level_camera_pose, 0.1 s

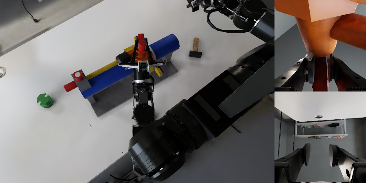R 232 605 684, -41 42 81, -89 0 -45, 44. L 14 561 415, -4 -52 85, -100 -3 -6, 20. Camera 852, 0 93 37, 100 0 0
R558651421459542581411500455044 L503640354496448585400497494020

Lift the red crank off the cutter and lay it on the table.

L503635353497446584400496494006
